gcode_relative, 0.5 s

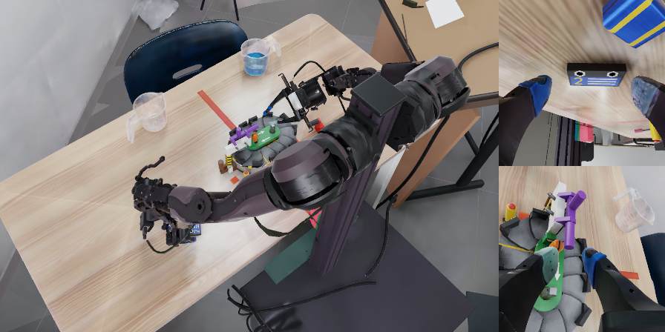R 317 -22 148, 29 86 -42, 86 -4 51, 22. L 232 283 16, -22 -36 -90, 87 -50 -1, 72. Camera -261 462 1105, 43 -31 -85, -59 -81 0

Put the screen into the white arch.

T1 G91 G1 X0.0 Y0.0 Z0.0 A0.0 B0.0 C0.0 S21.9
T2 G91 G1 X0.0 Y-2.1 Z-5.1 A-0.1 B0.0 C-0.4 S30.4
